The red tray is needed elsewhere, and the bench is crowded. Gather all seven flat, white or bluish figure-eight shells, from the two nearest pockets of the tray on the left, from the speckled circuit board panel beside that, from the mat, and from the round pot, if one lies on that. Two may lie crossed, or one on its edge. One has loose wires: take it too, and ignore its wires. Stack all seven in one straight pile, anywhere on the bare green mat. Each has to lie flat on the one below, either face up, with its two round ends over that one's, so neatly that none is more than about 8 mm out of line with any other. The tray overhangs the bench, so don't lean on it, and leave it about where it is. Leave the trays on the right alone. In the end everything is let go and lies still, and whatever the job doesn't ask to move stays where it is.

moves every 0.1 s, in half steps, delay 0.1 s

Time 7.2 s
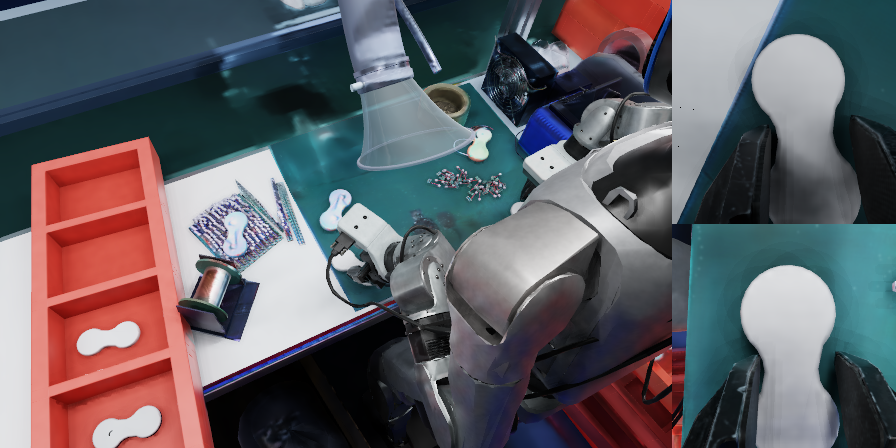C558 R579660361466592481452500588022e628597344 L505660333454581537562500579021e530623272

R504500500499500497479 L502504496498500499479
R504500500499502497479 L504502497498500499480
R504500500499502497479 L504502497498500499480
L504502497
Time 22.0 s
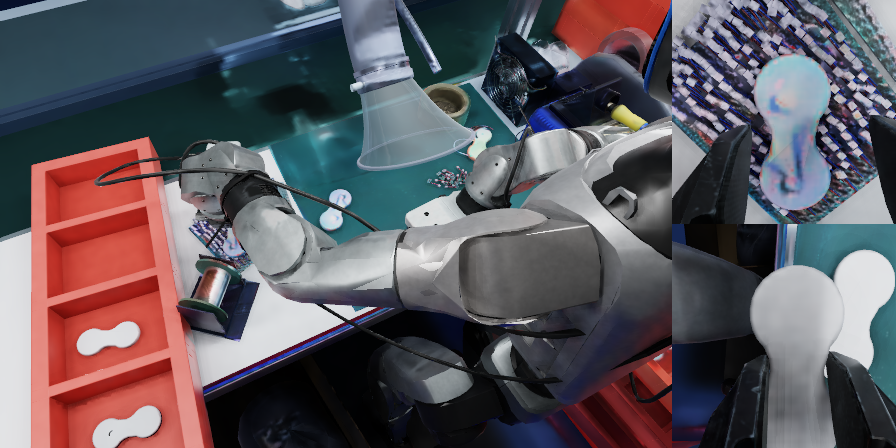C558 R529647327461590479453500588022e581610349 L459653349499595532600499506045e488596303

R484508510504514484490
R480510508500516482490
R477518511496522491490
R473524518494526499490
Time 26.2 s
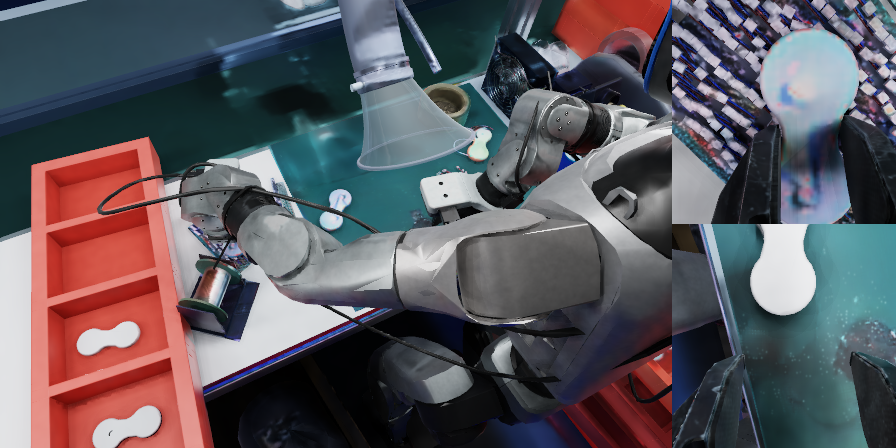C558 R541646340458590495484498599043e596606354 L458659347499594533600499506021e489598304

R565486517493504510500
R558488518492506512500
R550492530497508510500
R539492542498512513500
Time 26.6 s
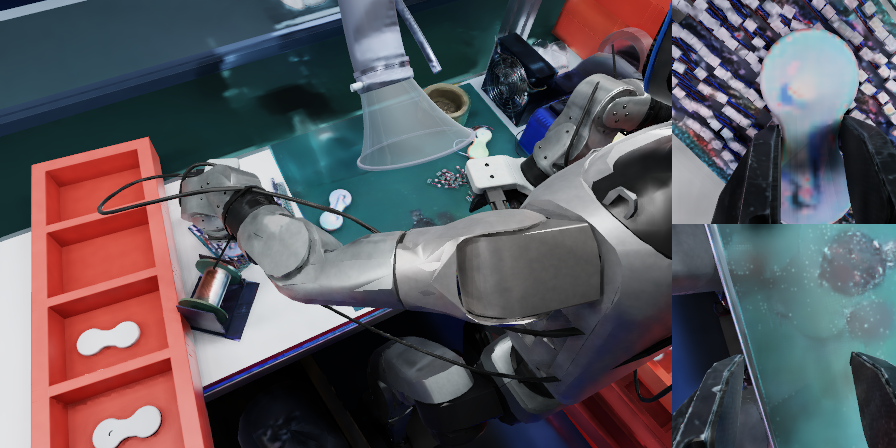C558 R553645344454588492488502599043e613598356 L458659347499594533600499506021e489598304

R540494554498518513500
R541498561500520513500
R531498567500526513500
R526502578501534512500
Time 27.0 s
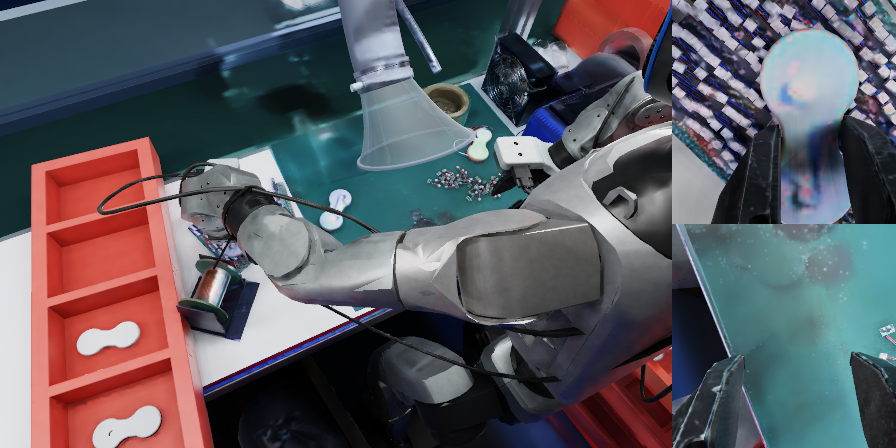C558 R560645354448585497502505600043e623592352 L458659347499594533600499506021e489598304

R517502564503530508500
R515504564502532505500
R515506568501538503500
R518508572500548500500
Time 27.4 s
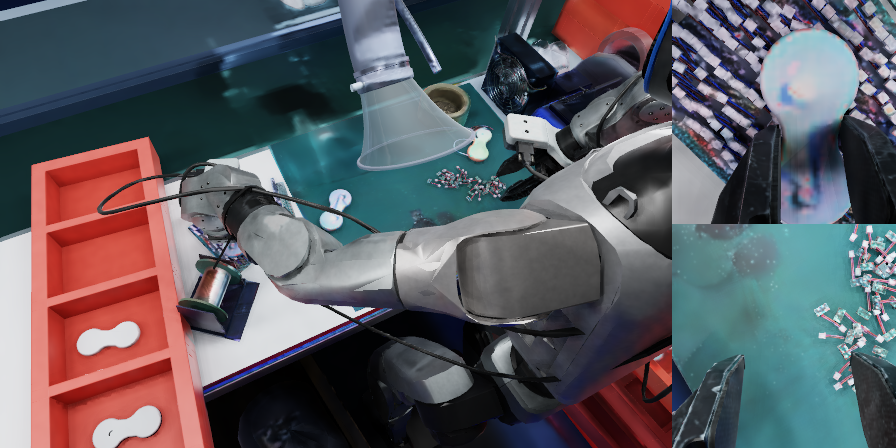C558 R562646363446584506519505598043e626591350 L458659347499594533600499506021e489598304

R515508568500550500500
R514508561499550497500
R518508558498550495500
R517506551497548492500
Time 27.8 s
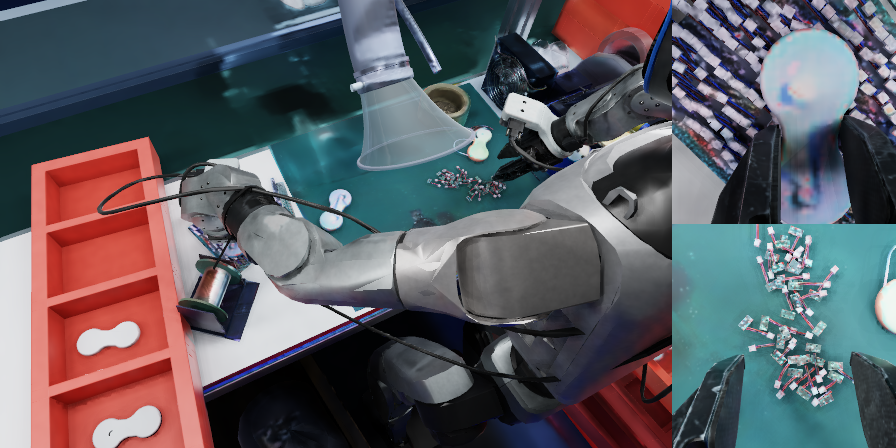C558 R563647372449584521546506589043e625594350 L458659347499594533600499506021e489598304

R515504550497548492500
R513504547496548491500
R513504545496550491500
R514504543494548490500
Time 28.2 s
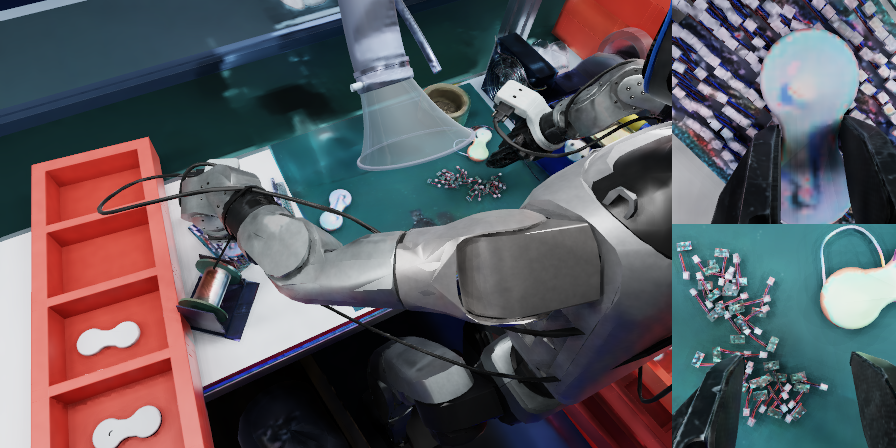C558 R563648380460586532569505572043e620598351 L458659347499594533600499506021e489598304

R515504541494548490500
R513506540494548490500
R513506538494548490500
R512506539493550492500
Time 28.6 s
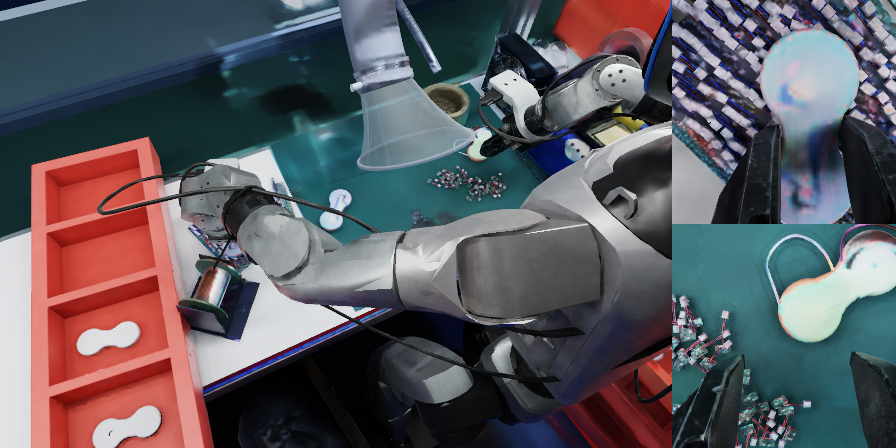C558 R563649386474589537586503551043e614602352 L458659347499594533600499506021e489598304

R514506538493550492500
R513508538492550494500
R513510538492548494500e453524499
R512510535491548496500e450524497 L500490500
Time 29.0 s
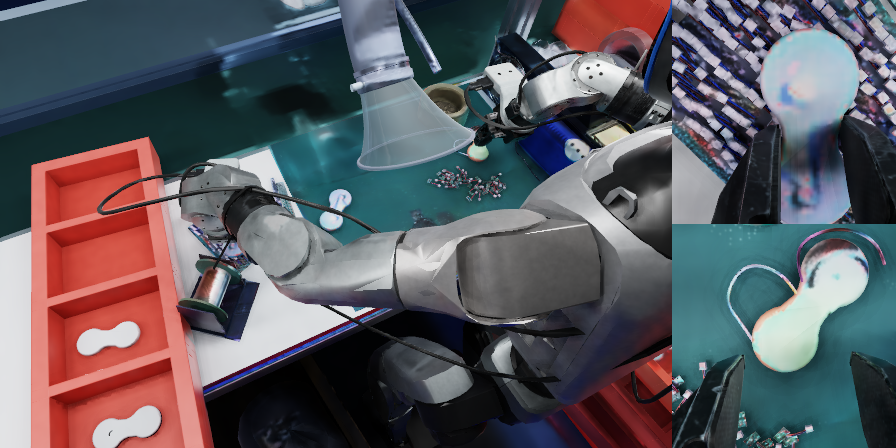C558 R562651391489592537598503522043e606605353 L458659347499595533600499506021e489598304

R514510534492544494500 L501480498
R521504533497534492500 L500478500
R515506523498526495500 L500474509
R513504520498520495500 L499474511
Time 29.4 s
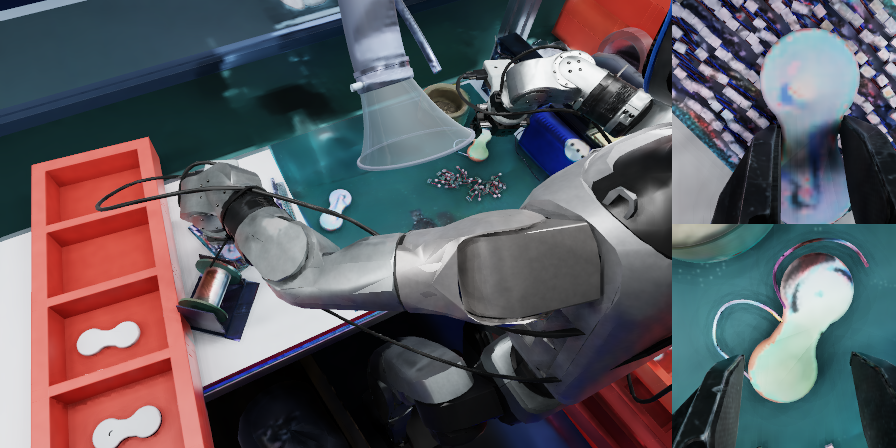C558 R563653395498594534600501503043e600608353 L458658345499595530600499507021e488598302

R509504518499516497500 L497472510
R509504518500516496500e477506497 L496472512
R508504515499516497500e473508496 L497472510
R507502517500516496500 L497472510
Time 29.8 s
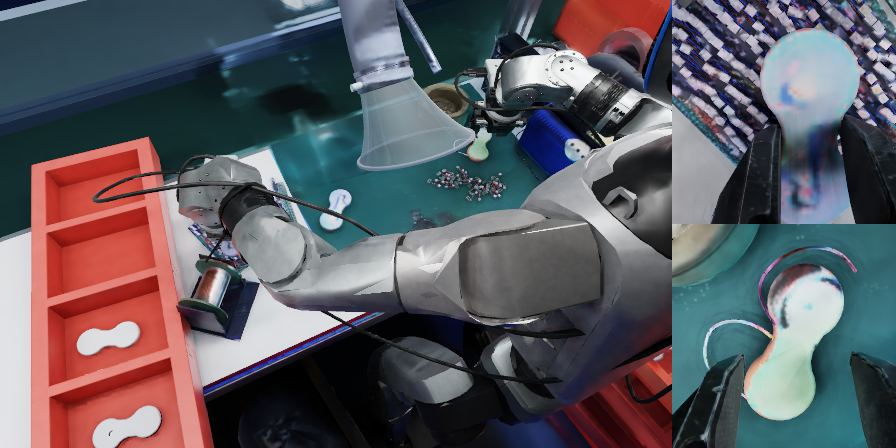C558 R563654396501595531600501493043e597608354 L458655345499595530600499507021e488597302

R515498519501510494500 L496476513
R510498512502504496500 L496482512
R508496506 L495484511
R506496505 L495484511
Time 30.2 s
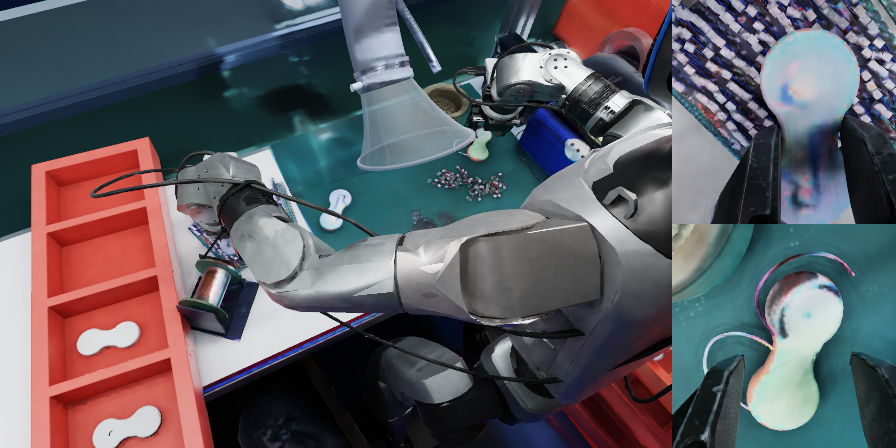C558 R564654397503595531600500490043e595608353 L458654345499595530600499507021e488596301

R506496505 L495484511
R506498505 L495484511
R504498504 L496488512
R504498502 L497492510
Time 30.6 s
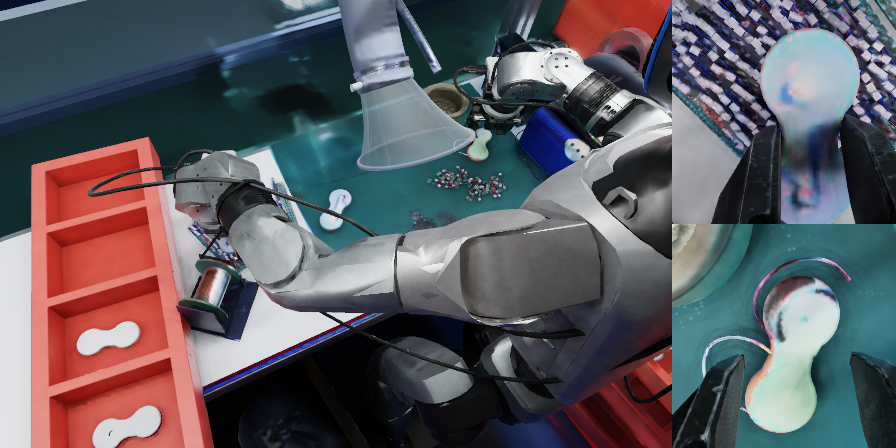C558 R564654397504595532599500490043e595608353 L458653346499595531600499507021e487596301

L499494506
hold
hold
hold
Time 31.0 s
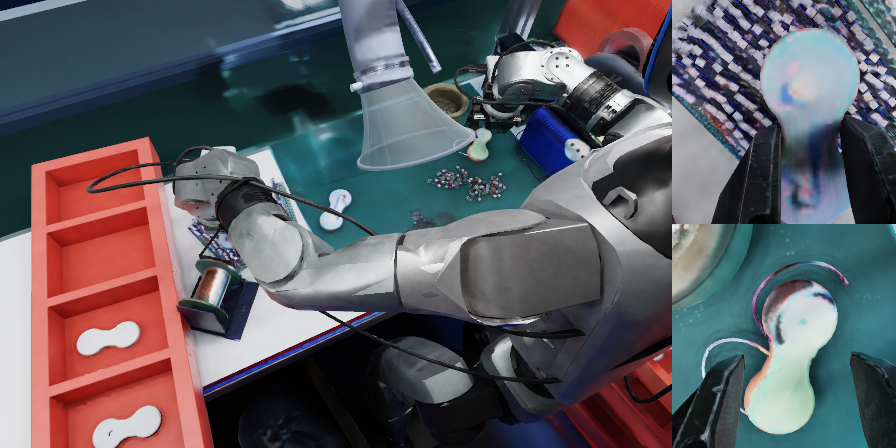C558 R564654398504595532600499490043e595608354 L458652347499595532600499506021e487596300

hold
L510490498504504497490
L521480495509506496490
L547480492513514493490
L567482491516518490490
L581486494519524494490
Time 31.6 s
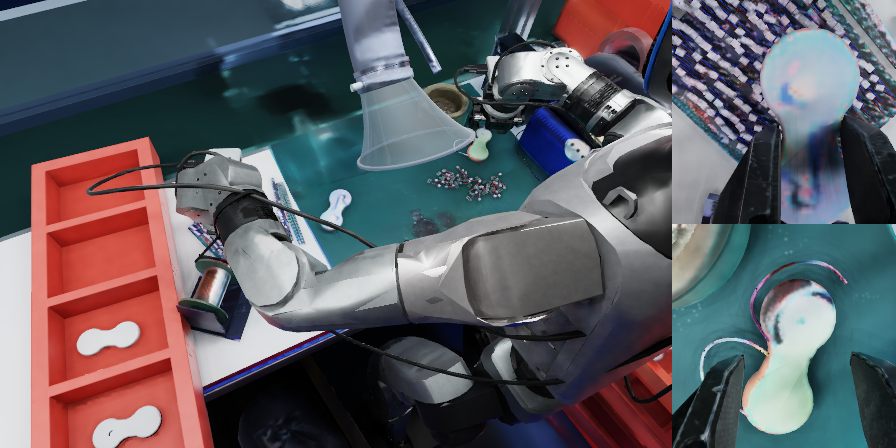C558 R564654398504595532600499490043e595608353 L466651343506592538600495498021e487597292

L585486496520526496490
L572486500517524497490
L568486498516528499490
Re491506496 L571492493515532501490
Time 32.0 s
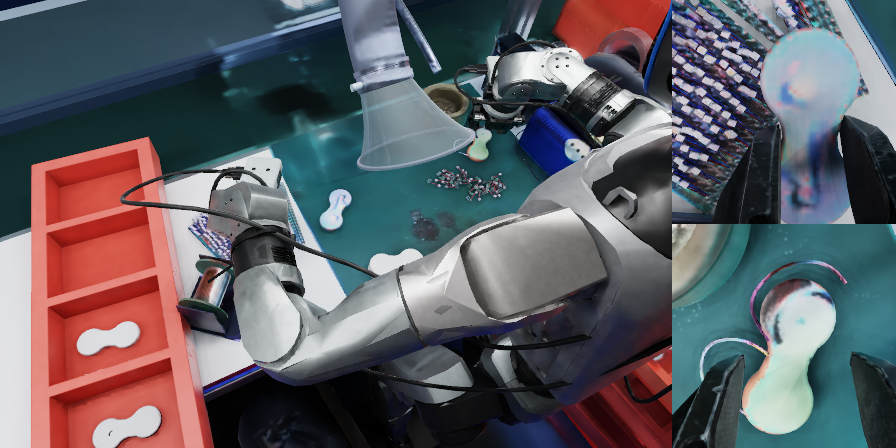C558 R564654398504595532600499490043e595608353 L477650341512589543599494484021e488598283

Re489506495 L554494496511526501490
L548492497513528502490
L549496491512532504490
L556500486512540504490
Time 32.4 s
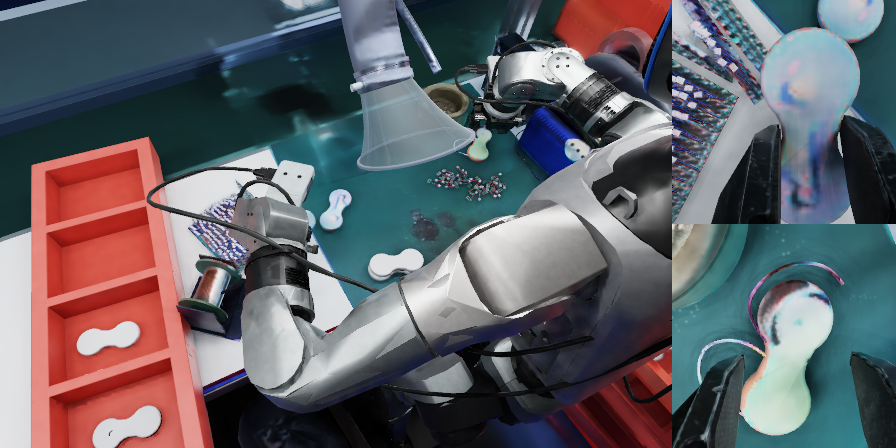C558 R565654398504595532600499490043e595609353 L487650339521587545594495466021e489598278

L554496491513542506490
L550498489512544508490
L552502486510544507490
L549502487509544504490
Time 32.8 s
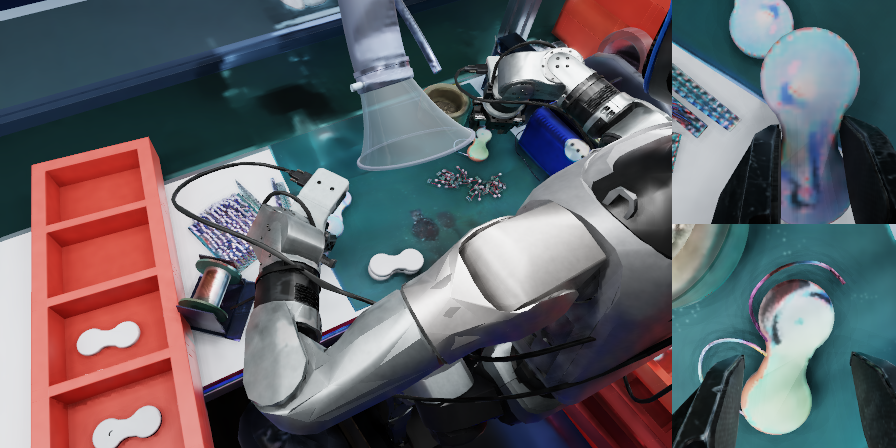C558 R564654398504595532600499490043e594609353 L496649337529585545582502443021e489596274

L547502486509544504490
L548502484506544505490
L549502482506544505490e505506494
L551502483504544504490e504508497
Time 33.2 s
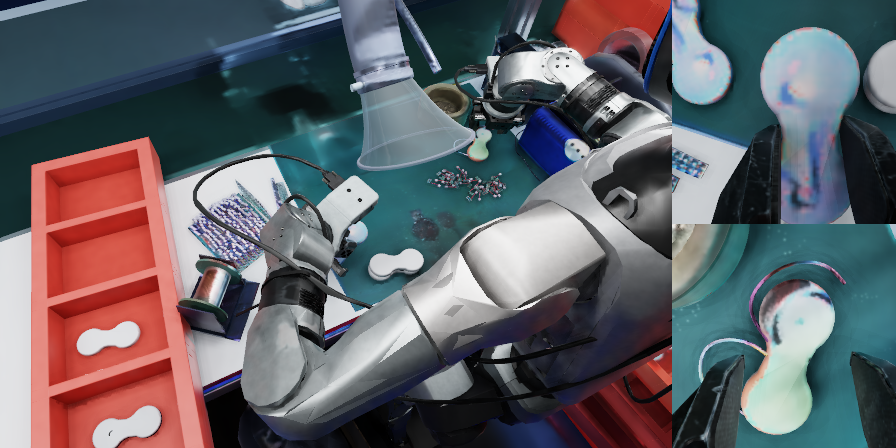C558 R564654398504595532600499490043e594609353 L504648335538584540564507424021e489595273

L549502487504544506490
L554502487498544508490
L558502487496542509490
L561504486487538513490
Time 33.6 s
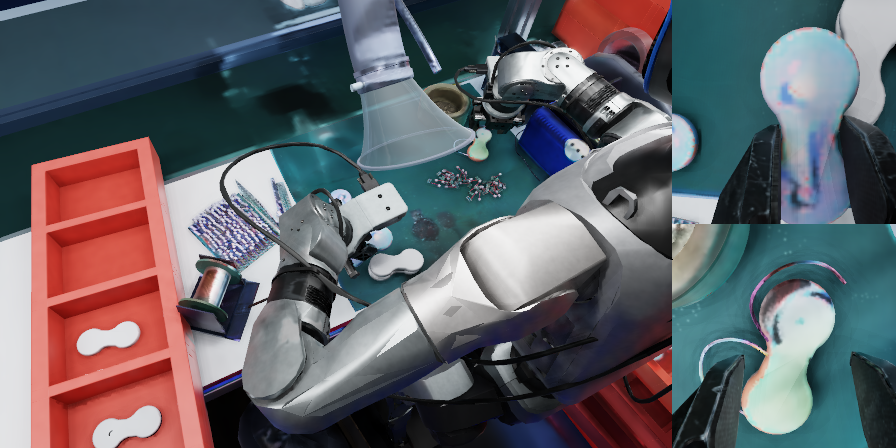C558 R564654398504595532600499490043e594609353 L512647335543585531541512410021e489597277

L560508487480532517490
L547518486471524521490
L531530482465518525490
L516538481473508518490
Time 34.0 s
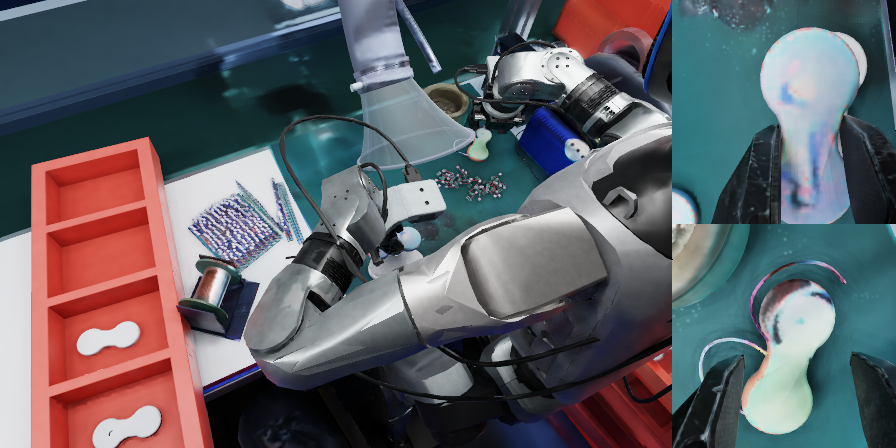C558 R564654398504595532600499490043e594609353 L521648335536592513523505403021e488599285

L506542483485502508490
R498510499 L500532487493498501490
R496520498 L503518495
R496524498 L506510496
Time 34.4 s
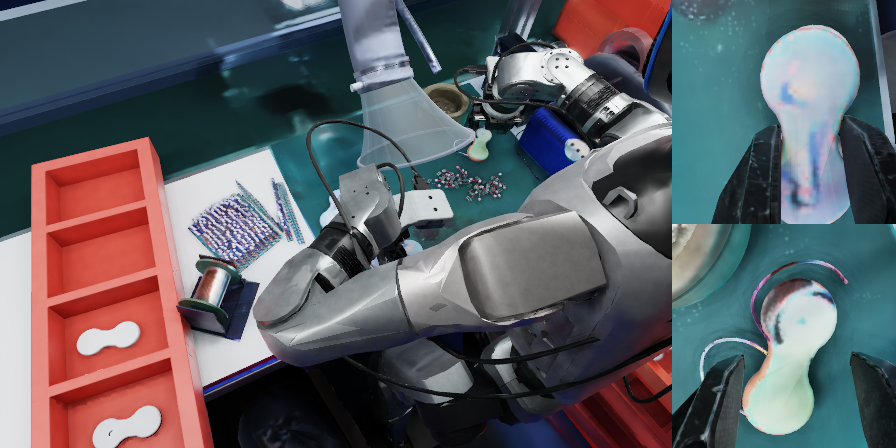C558 R564655397503595532600500491043e594609352 L521652333532594507523499403021e489601290

R499522497 L506508496
R501518498 L506508496
R501518498 L506508496
R499516497 L506508496
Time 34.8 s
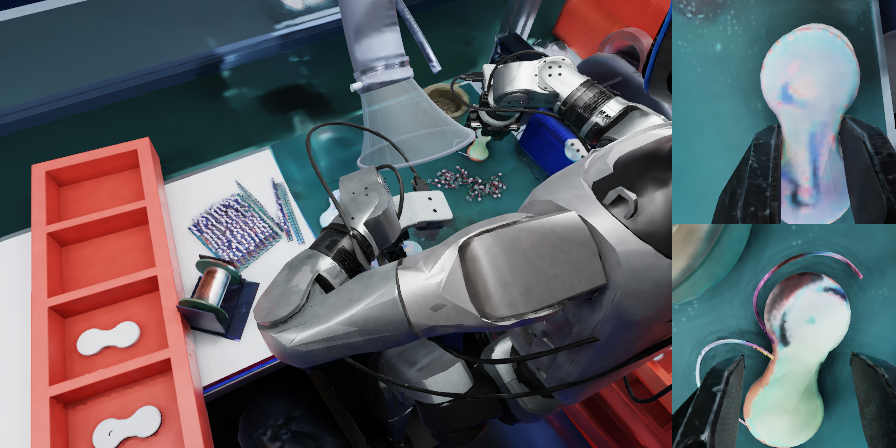C558 R563658397504595532600499491043e594610352 L521653333533594507523499403021e489602289

R499516497 L504506497
R501512498 L501504498
R502508501
R500504500
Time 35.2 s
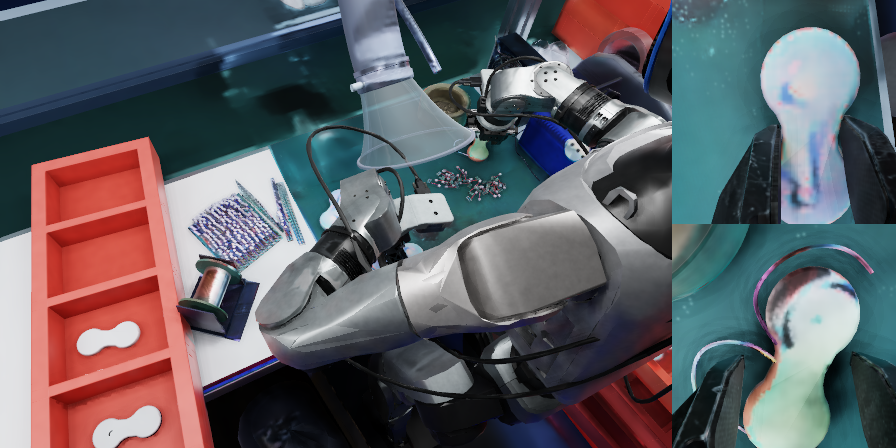C558 R563660397504595532600499491043e593610352 L522654333533594506522499403021e489602289

hold
hold
hold
R500502500501500498460 L500500500500500500521
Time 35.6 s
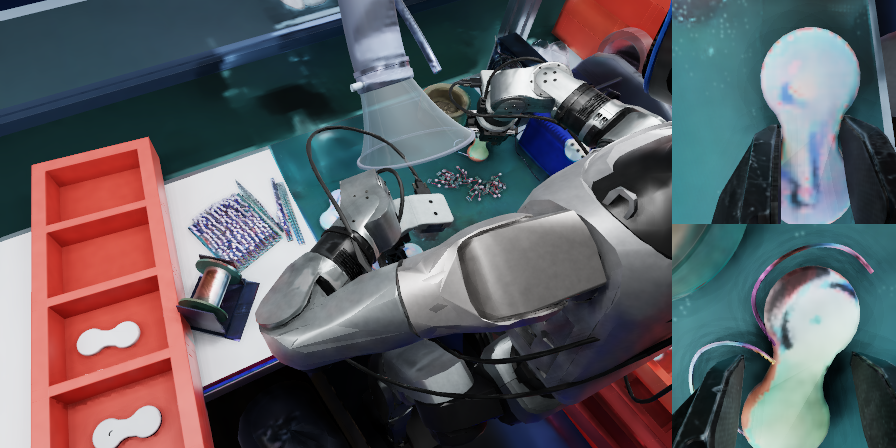C558 R563660397504595532600499490043e593610352 L522654333533594506522499403021e489602289

R500500500500500500460 L500500500500500500521
R503500499499502497471 L500486500500500500516
R504500497498500499478 L500472500
R503500499498500499479 L500470500503490495500
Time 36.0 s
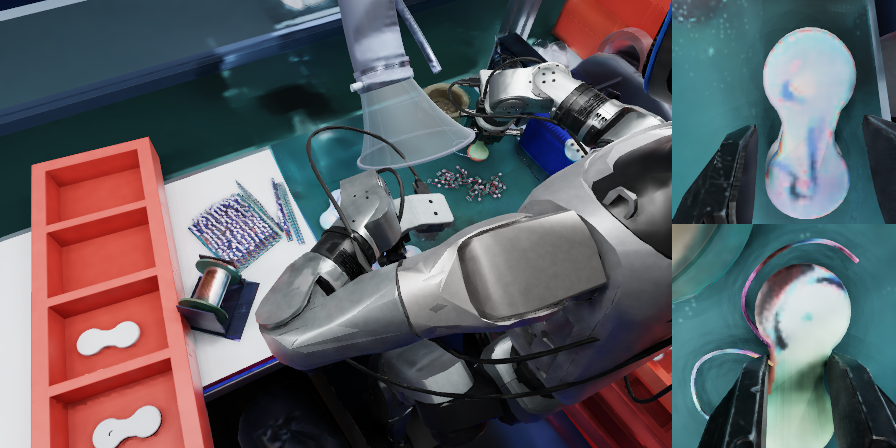C558 R563660397504595532600499490022e593610352 L521653333532594507522499403040e489602288

R503500499500500500479 L498476499508478488500
L492482494511468483500
L484480492513462482500
L477478488516462481500
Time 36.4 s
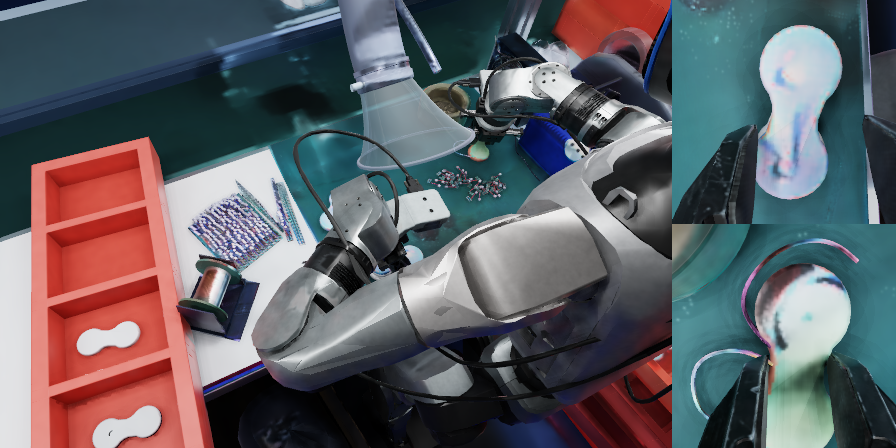C558 R563660397504594532600499490022e593610352 L520650330538591516539500408040e490600280

L473476487518462482500
L465472485521462484500
L460472482521462484500
L450470479522462487500
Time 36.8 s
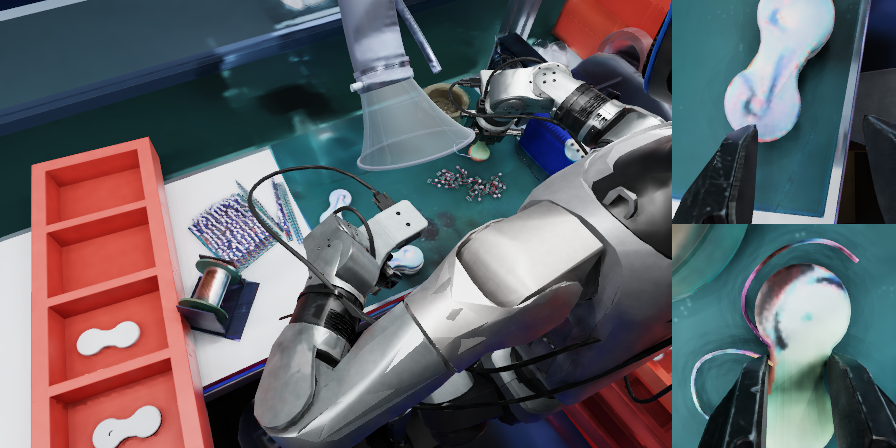C558 R563660397504594532600499490022e593610352 L515649324542585532561500421040e494596266

L440470477523460489500
L434472471523460494500
L430472470522460496500
L450478484515474496500
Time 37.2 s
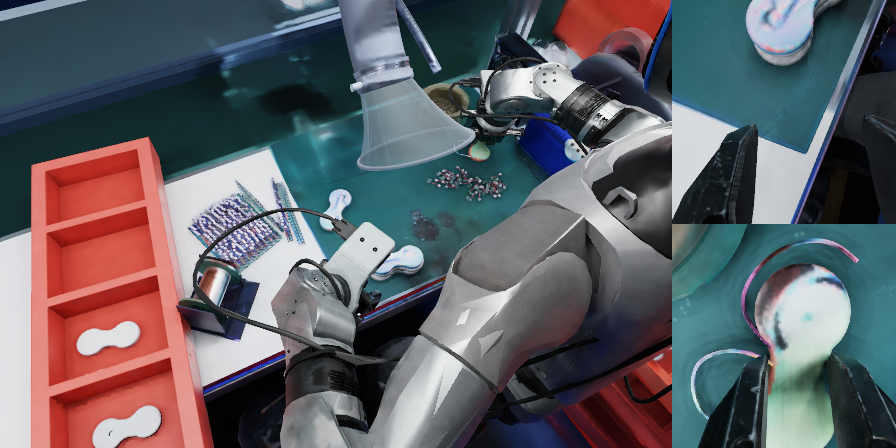C558 R563660397504594532600499490022e593610352 L505646316535579550579503439040e501591253

L451480478513474497500e536502473
L448484465510470494500e541504471
L455488464507472495500
L451486464505472498500
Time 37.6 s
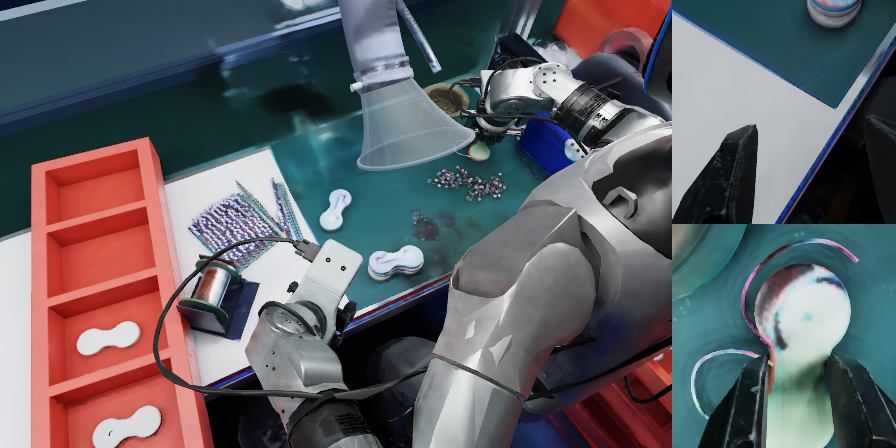C558 R563660397504595532600499490022e593610352 L495644311526574562589506455040e508591248

L445486459504468496500
L453488463504472496500
L449486463504468497500
L444486456500462496500
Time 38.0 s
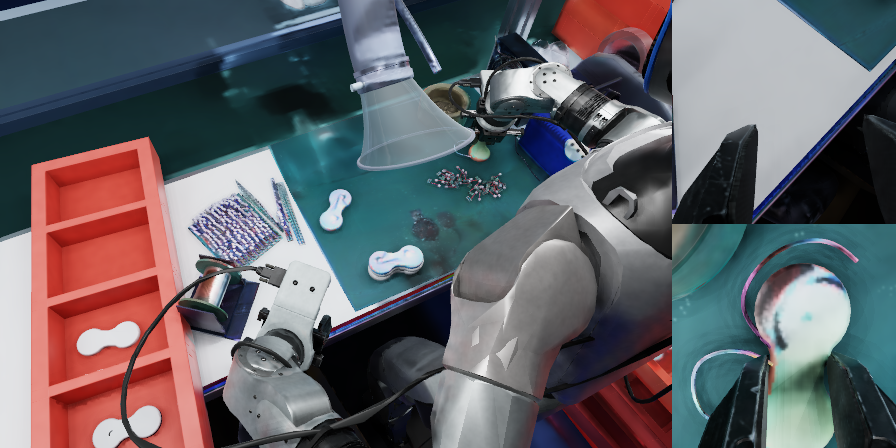C558 R563660397504595532600499490022e593610352 L487642305516573567596505472040e512591245

L454488466500470496500
L451488464497468496500
L445488459496462496500
L436488453494454495500
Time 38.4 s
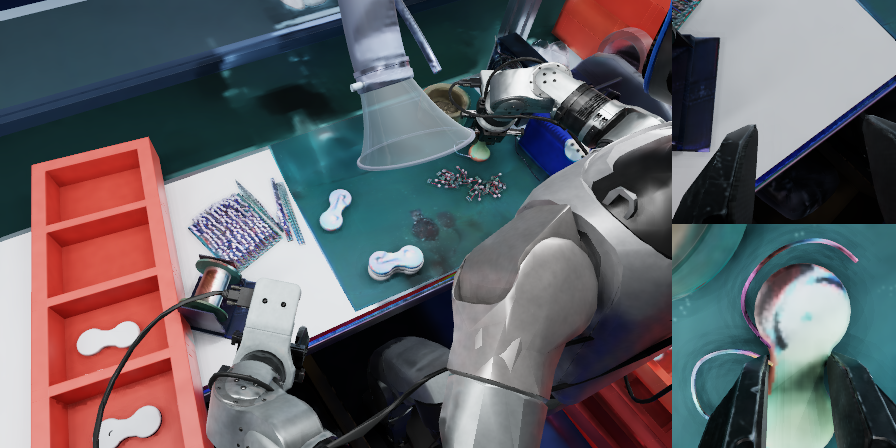C558 R563660397504595532600499490022e593610352 L479641300505573568599504488040e513590244

L436488454494452495500
L438488458493450492500
L440490459493450492500
L445492462491452491500
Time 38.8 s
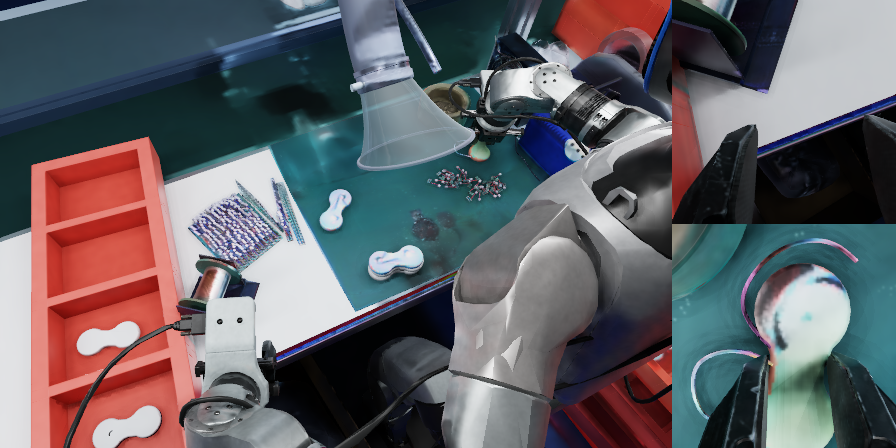C558 R563660397504595532600499490022e593610352 L468639293487576564598500519040e513589244

L447492462490452493500
L450494466492452494500e493506505
L453494470495452493500e492512507
L454496470495452493500
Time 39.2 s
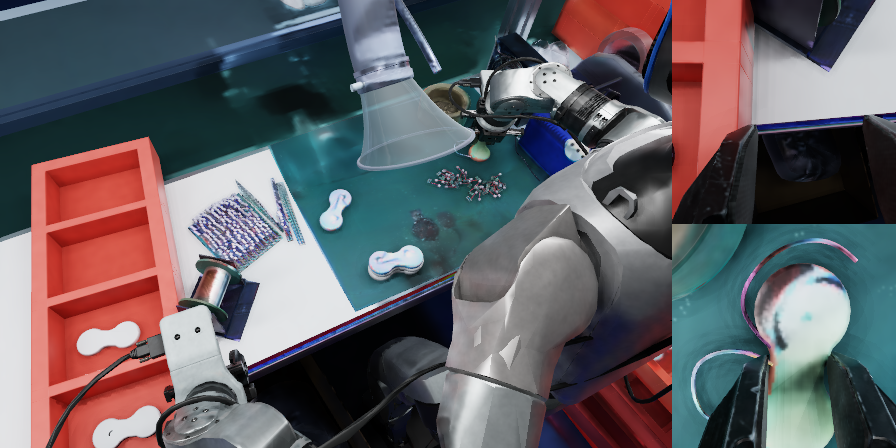C558 R563660397504595532600499490022e593610352 L459638288473579555589498545040e511590245

L460500469493452492500
L461500471495452493500
L464500473495452493500
L464502473496452494500
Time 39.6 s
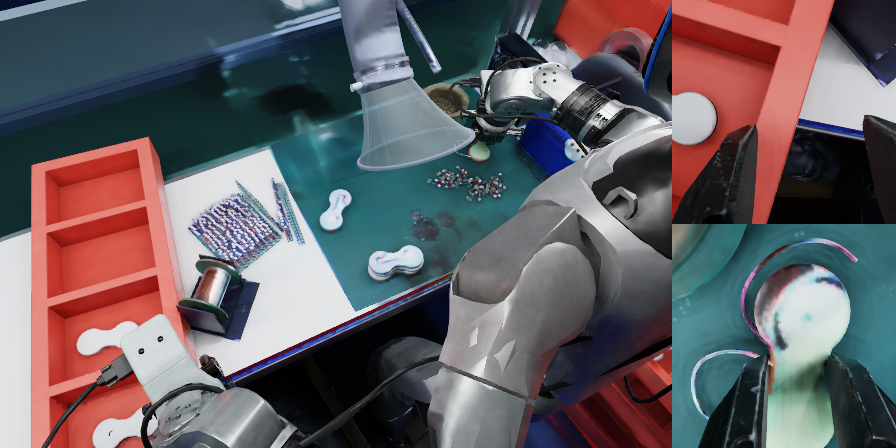C558 R563660397504595532600499490022e593610352 L452639285462581544573497569040e509593248

L466502474496452496500
L468504475496454496500
L470506474496452494500
L473508473496452494500
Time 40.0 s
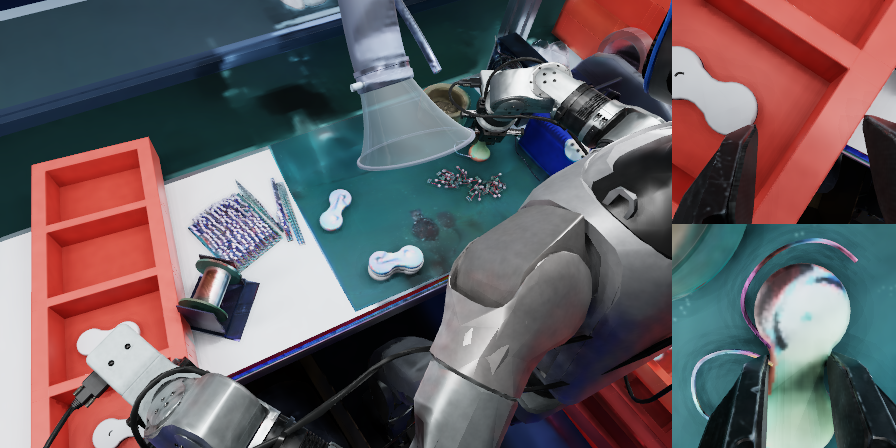C558 R563660397504595532600499490022e593610352 L446640283453582533554497584040e506598252

L476510472496454494500
L476512472495454493500
L477512475496454494500
L479514476496454494500
